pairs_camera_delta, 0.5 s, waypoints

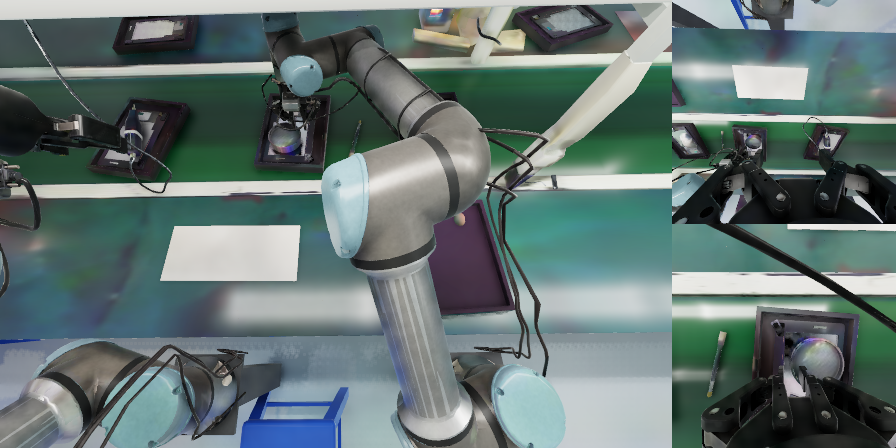R -110 -301 878, 2 41 91, -100 2 1, 28. L -373 -119 449, 1 -3 100, -100 3 1, 87. Camera 753, -2 -41 -91

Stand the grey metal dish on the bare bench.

R: position x=-6 y=+2 z=+3 rotation rx=-0.1 ry=+0.1 rz=+0.2 grip=+1
